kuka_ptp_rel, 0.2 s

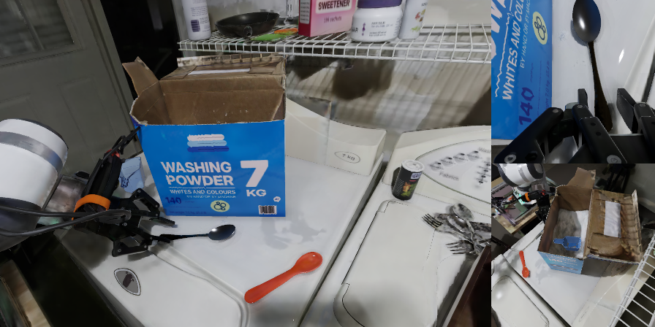R joints -9 -14 -6 -169 -142 154 11, 365 -115 25, 60 -42 -68, -78 -48 -39, 31. Camera 197 -509 446, 62 55 -57, 62 -78 -8

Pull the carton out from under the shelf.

PTP_REL {A1 -0.01, A2 0.03, A3 0.16, A4 -0.05, A5 0.35, A6 -0.24, A7 -0.17}
GRIP(36.3)
